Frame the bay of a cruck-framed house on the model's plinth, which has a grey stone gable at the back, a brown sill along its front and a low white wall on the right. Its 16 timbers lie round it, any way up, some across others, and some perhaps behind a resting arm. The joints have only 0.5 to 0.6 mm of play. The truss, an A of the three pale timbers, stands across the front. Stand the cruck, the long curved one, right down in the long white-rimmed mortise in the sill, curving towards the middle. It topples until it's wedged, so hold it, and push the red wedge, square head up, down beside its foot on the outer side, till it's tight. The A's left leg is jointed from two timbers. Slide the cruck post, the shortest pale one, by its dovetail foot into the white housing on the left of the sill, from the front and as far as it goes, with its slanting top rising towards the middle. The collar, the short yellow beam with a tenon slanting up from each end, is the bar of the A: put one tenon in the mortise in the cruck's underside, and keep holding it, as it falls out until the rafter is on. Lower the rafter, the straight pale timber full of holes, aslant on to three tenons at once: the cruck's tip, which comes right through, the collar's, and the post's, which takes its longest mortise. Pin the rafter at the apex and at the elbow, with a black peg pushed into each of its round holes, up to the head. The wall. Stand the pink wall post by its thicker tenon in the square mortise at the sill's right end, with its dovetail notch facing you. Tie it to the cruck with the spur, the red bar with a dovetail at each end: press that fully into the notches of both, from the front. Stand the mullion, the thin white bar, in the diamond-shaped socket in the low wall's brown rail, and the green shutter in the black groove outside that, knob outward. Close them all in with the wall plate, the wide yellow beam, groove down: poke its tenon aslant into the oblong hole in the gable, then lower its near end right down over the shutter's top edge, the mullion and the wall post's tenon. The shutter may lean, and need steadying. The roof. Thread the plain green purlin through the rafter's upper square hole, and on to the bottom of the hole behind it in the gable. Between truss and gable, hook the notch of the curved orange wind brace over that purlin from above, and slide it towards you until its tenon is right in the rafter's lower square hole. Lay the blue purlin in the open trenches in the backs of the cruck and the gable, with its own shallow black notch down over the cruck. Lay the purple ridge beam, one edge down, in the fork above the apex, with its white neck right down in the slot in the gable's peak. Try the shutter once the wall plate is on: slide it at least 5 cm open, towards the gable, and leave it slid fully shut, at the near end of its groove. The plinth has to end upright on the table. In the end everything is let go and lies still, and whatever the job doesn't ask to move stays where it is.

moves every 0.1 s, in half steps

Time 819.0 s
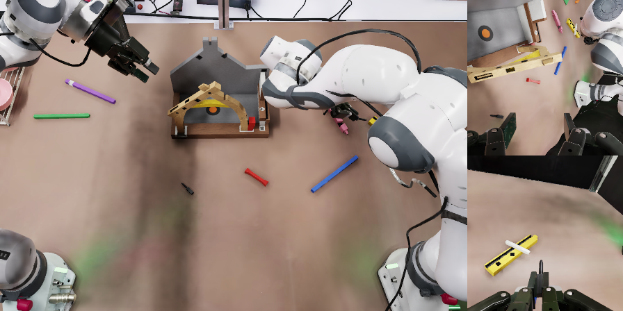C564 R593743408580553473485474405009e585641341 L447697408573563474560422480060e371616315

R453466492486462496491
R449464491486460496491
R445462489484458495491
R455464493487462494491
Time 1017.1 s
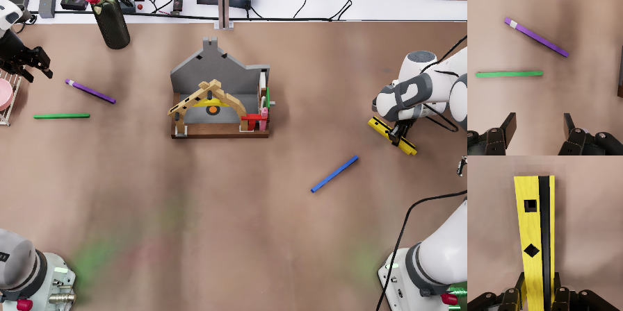C564 R642781409518597481571501571033e621628344 L362720424523597501597477504059e362615311

R500498500500500500467
R500498500500500500468
R500498500500500500468
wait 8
R500482500 L503486499496512510500
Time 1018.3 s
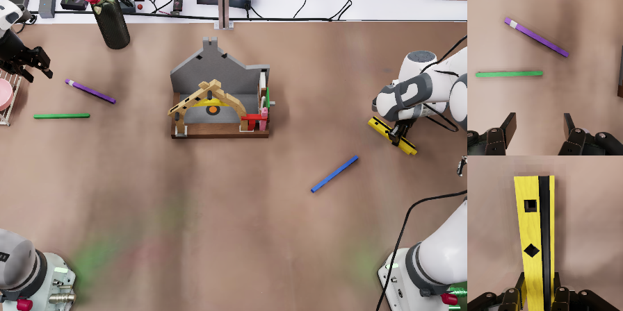C564 R642781409518596481571501571033e621628344 L362720424523597501597477504059e362615311

R500466500 L504470500494524517500
R500450500 L510446504491538525500
R500440500 L512430510490546531500
R500430493490504494490 L521418516490550534500
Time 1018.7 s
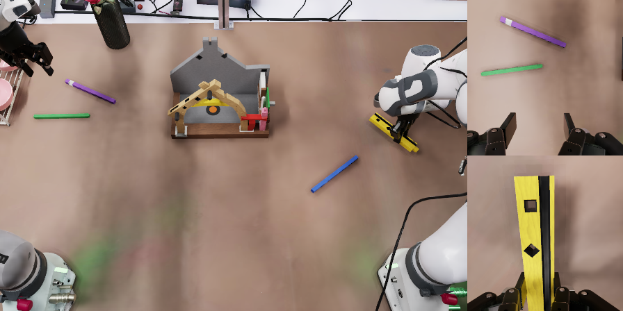C564 R641775409516596479572503569033e622626341 L365712422514599493598485490059e363615311

R498422485479508489490 L526414519491550537500
R493406474466512483490 L534412521491552537500
R489392469460516477490 L542414524491552537500
R478380460458518473490 L552414526490552539500
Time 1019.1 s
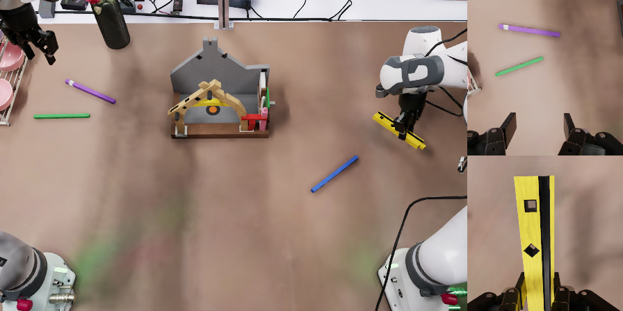C564 R639761403517590460576514564033e622624337 L372696422496599489595500467059e366615311

R471372456457520471490 L560416528492552540500
R461370449457520471490 L572416529492552540500
R452370449459520472490 L581418529492554540500
R439376447460520473490 L590420526492552540500
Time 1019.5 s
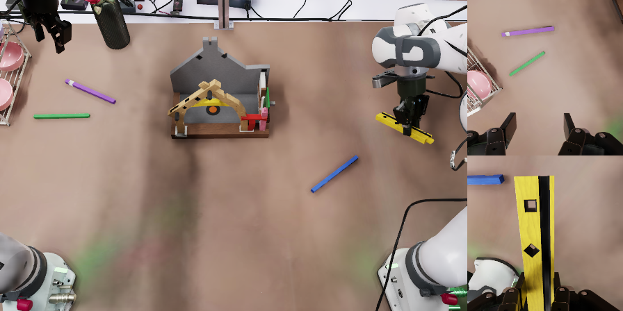C564 R632740393521575437582522553033e620623336 L385682421476597489583514446059e371616314

R426382449460522473490 L597422526493552541500
R426404460467520474490 L591436524495546535500
R430426472471516475490 L584448524497542531500
R436444481473514476490 L575460524496536528500
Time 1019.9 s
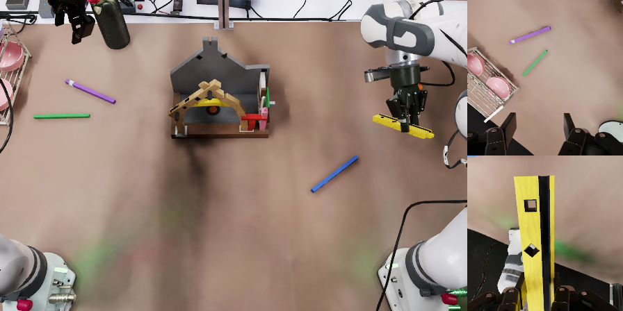C564 R621722384520560423587525542033e618624336 L400670420460591495567525430059e377618318

R453470492479512477490 L551474525495528523500
R450476497479512477490 L555476521496528521500
R442476499477514476490 L561476519498530522500
R432468495475514475490 L573472515498532525500
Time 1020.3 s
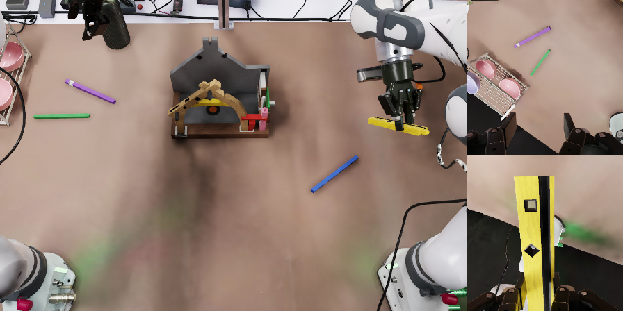C564 R613713380517549414590527534033e615626339 L409665418451587500555530423059e382619320

R442478502480512476490 L564480514498528522500
R437480506480510476490 L571482514498528522500
R430480506478512475490 L574484514498530522500
R421476505474512474490 L581482513498532525500
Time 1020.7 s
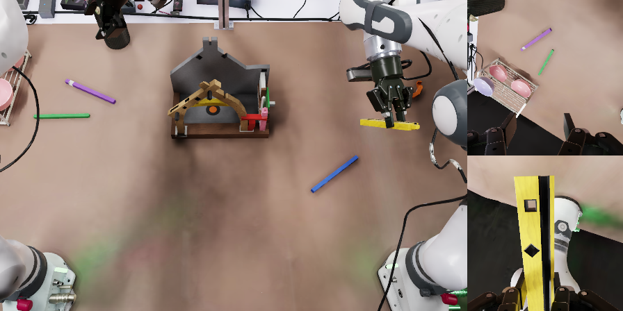C564 R604706377515537408593527526033e612629343 L419661416444583507543536417059e387621321

R435486509480510476490 L570488513499526521500
R432492514478508475490e469552556 L575492509499526521500
R425492514477510473490e468558558 L577494508500528523500
R415488515472512473490 L586492507498532525500
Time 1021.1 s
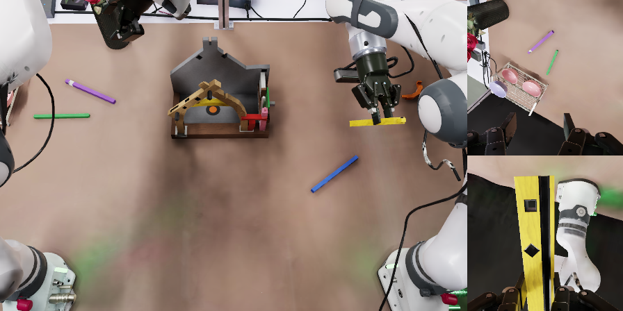C564 R593699376512525404595525519033e608633348 L430658413438577515529540413059e393624322

R433496520478510475490 L573496508499526521500
R433502524478510475490 L578500504499526521500
R426502527477512473490 L581504503501528522500
R416500528472512473490 L589504501501530524500
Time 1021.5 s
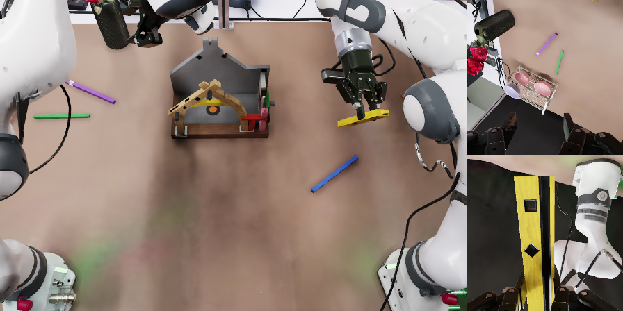C564 R581694376508512401597523510033e605639353 L441656410434571523516543411059e399626322

R434508527478508475490 L576506503499526521500
R433514531477508473490 L578510500501526522500
R428514532474508474490 L581512499501528522500
R418512536470510472490 L590512495502530523500
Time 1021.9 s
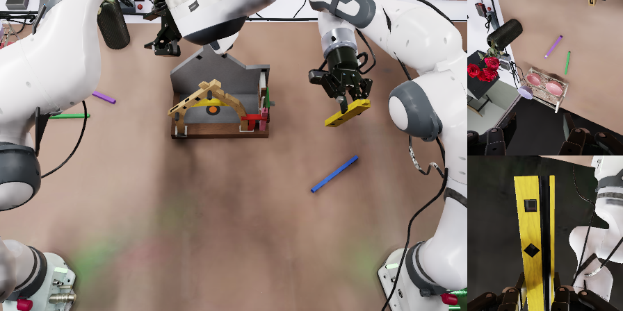C564 R570690378502498400598520502033e602647358 L452656406431565533501546411059e405629321

R438520534478506475490 L575512497502524520500
R439524537477506473490 L579518495502526520500
R435524539475506472490 L581522494502526523500
R427520541471508470490 L588524492501530524500
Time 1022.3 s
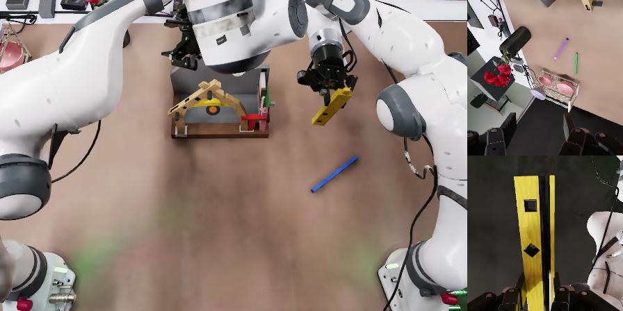C564 R560687382497484401599515494033e599655363 L463656401431558543487549414059e411632318

R443526535478504475490 L576522496501524522500
R444530536477504473490 L579526491503526521500
R441528538474504474490 L582530490503528521500
R433524543470506472490 L588534487504530524500
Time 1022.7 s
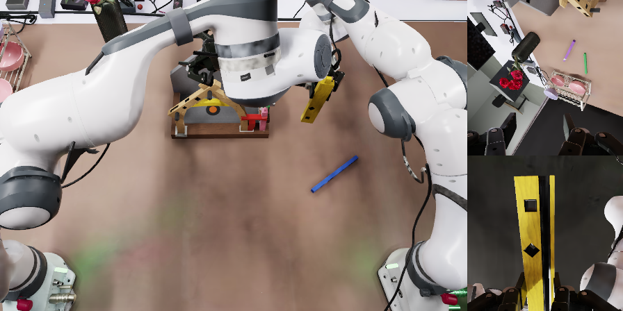C564 R551685386491473404599509488033e598661366 L473659396432551552474550417059e416635316

R448528534475502475490 L573530494503526521500
R450530535473502476490 L575536493505528522500
R444528536471504475490 L580540493505530522500
R434526541468508473490 L587544489508534524500
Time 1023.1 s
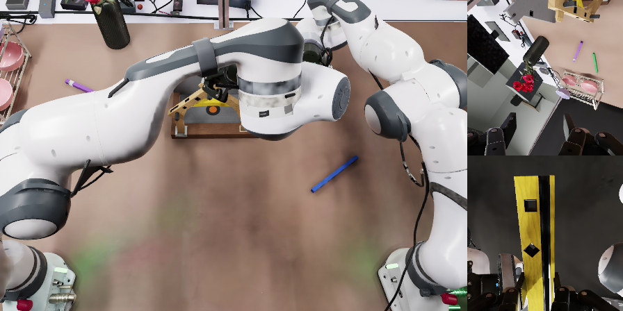C564 R544684390486461409599504484033e598666368 L483661391434544561462551423059e420637313

R445532531475506475490 L570540497506528520500
R446530530471506475490 L571546493507530523500
R442524532468508473490 L574548492507534523500
R437520533461510471490 L577552490508536524500
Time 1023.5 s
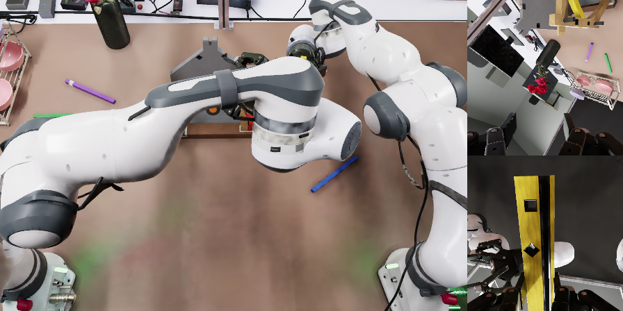C564 R538683395481452414598498479033e599669370 L492666387439536571450551430059e422639310

R437516529457512471490 L582558483512540526500
R439512526454512469490 L585564478514542527500
R443510519455510470490 L578562481512538526500
R446498506452512467490 L577568480515540526500
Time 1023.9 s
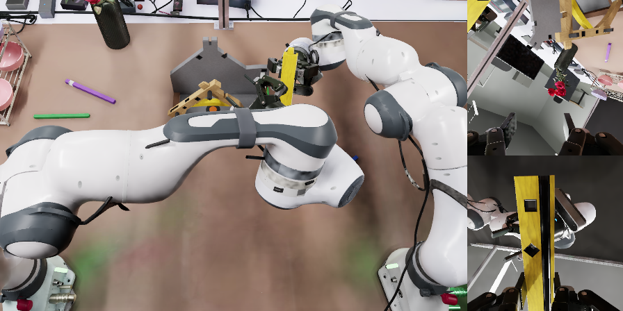C564 R532682399473440425596489474033e599668369 L502672381448525582434550443059e424640306

R448488496449514468490e521422473 L576570481516542527500
R454486490454510469490e523420472 L564564488514538523500
R466492490463506472490 L562570484517540522500
R475502491474502474490 L564574481519546522500
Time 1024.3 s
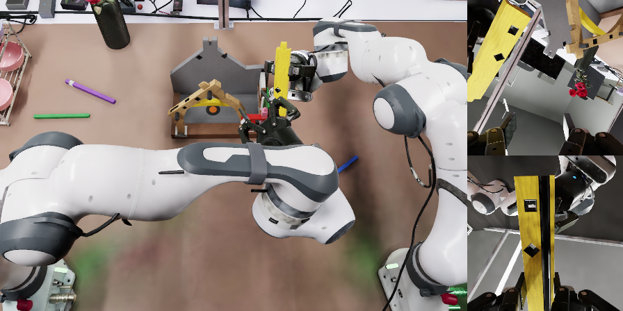C564 R529678398466431436594481471033e601661367 L511678377461514591421547459059e425640304

R479514496482500477490 L564580481523550524500
R479520499483498478490 L559582481525554525500
R478522501484496480490 L549578486526554523500
R478524501484496480490 L540570492526556523500
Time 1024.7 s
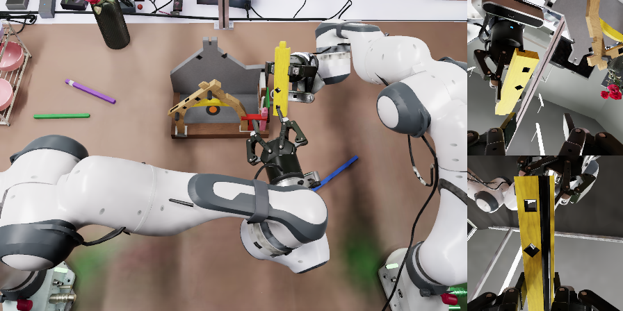C564 R528678398463431438593477471033e602659366 L520687373482497598411543485059e425640302

R481520500486496484490 L531558503524556522500
R488512500490498489490 L523548512524556522500
R496504500495498492490 L515534521523554519500
L508528524520550517500
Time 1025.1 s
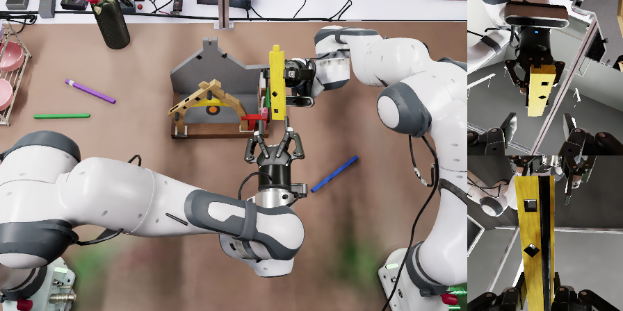C564 R526680398460429442592470474033e602659366 L524691375506481598408537513059e422637303

R502494501 L503524518511536516500
R500496500 L499524516503524514500
L503520514498518511500
L509518515496514510500
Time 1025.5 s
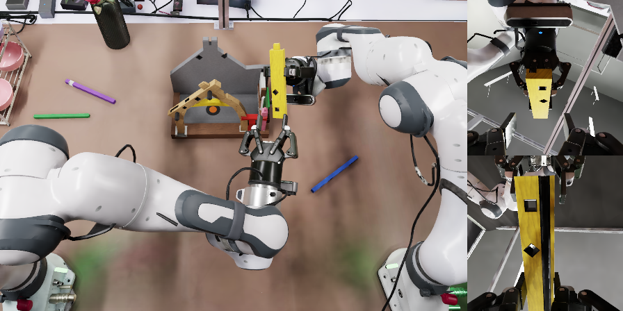C564 R526679398459430441591469474033e602658366 L524691377515477596408533522059e419635303

R498506499 L510520518496514510500
R498506499 L511522521496512510500
R498506499 L508524517496512510500
R498504499 L507526511496510510500
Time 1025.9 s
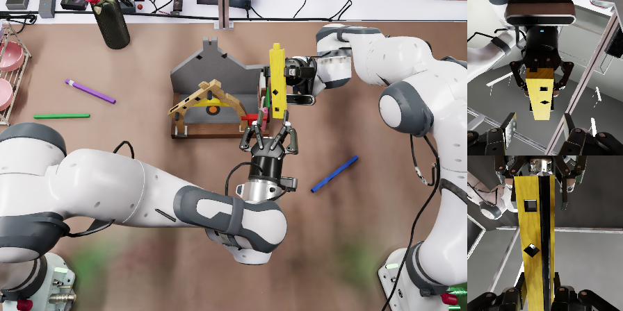C564 R526679398459430441591469474033e602658366 L524690380516476596409533524059e419634304

R498504499 L507526507496510510500
R498504499 L508526503495510508500
R498504499 L508528503495510508500
R500504500 L508528503495510508500
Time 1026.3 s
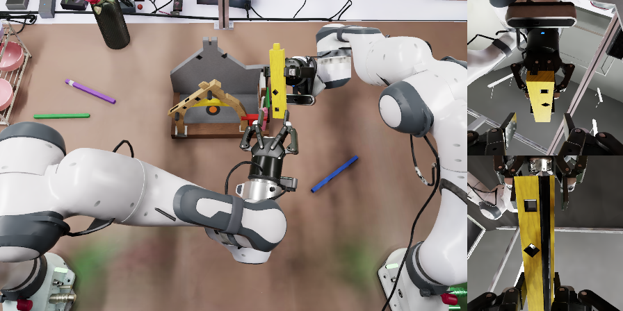C564 R526679398459430441591469474033e602658366 L525691380518477596409532525059e418634304

R500504500 L503522502497508508500
R500504500 L499514502500504504500
R500504500 L498506499
R500504500
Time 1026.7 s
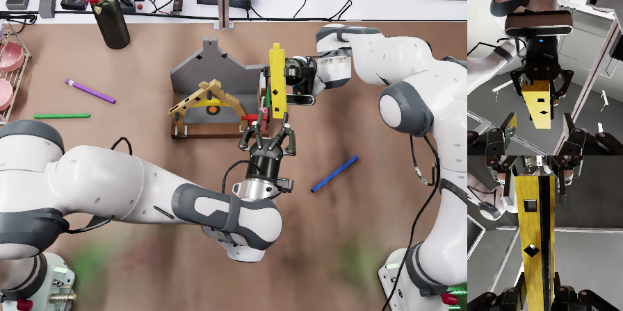C564 R526679398459430441591469474033e602658366 L525694381521478595408529527059e418634305

R500504500 L502498497
R500504500 L504498498
hold
hold
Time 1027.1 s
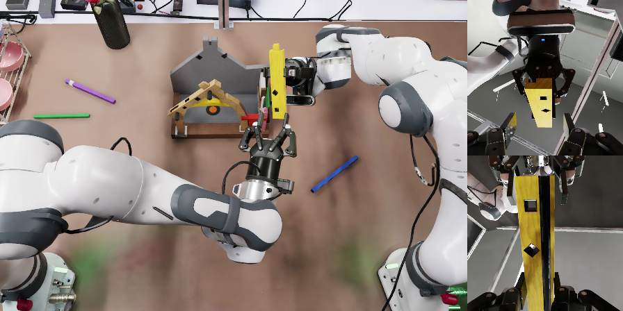C564 R526679398459430441591469474033e602658366 L525694380521478595409530527059e418634305

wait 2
L502498508
L505496515
L508494521498500499500
L510494525
L512494526
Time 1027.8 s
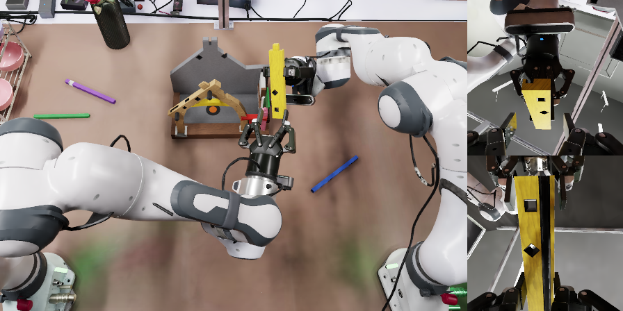C564 R526679398460430441591469474033e602658366 L525693383521478595408530527059e418634306

L514492527
L515492526
L515492526
L516494524
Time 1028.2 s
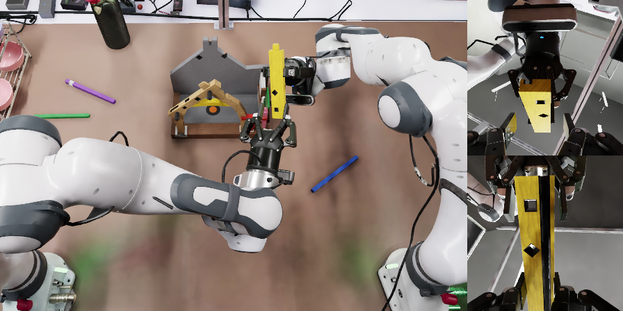C564 R526680398460430441591469474033e602658366 L525692386521479595409531527059e417634307

L514494523
L516496524
L516496524
L514498518
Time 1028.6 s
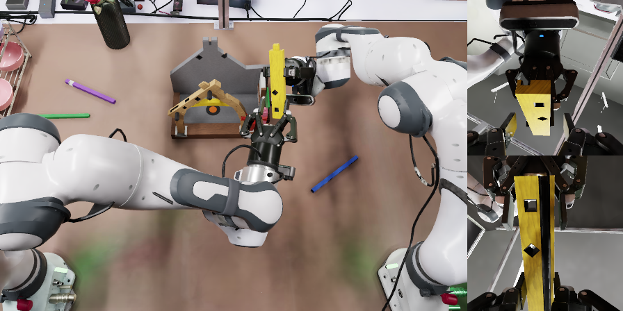C564 R526679398460430441592470474033e602658366 L526691389521479595409531527059e417634308

L514498518
L516498520
L515500517
L515500514
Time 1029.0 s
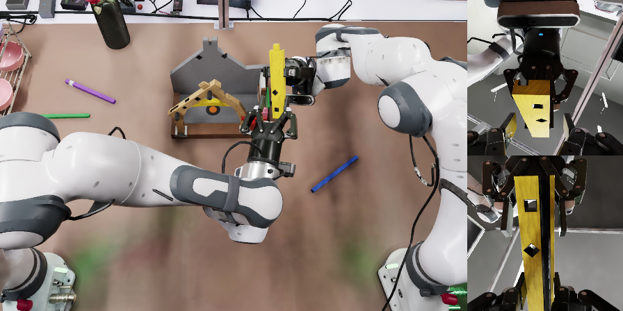C564 R526680398460430441592470474033e602658366 L526691390521479595409531527059e417634309

L514502511
L515502507
L515502507
L513502506
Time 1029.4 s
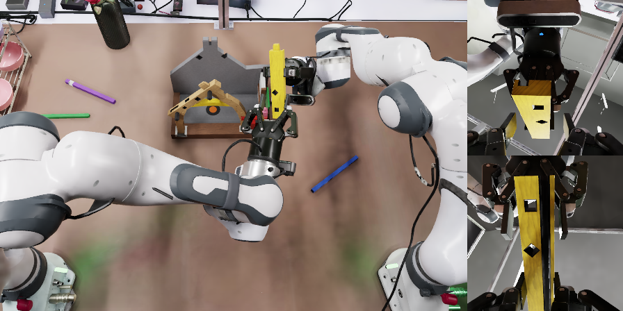C564 R526680398460430441592470474033e602658366 L526690391521479595409532527059e417634309

L512504503
L510506499
L508506498
L505504496
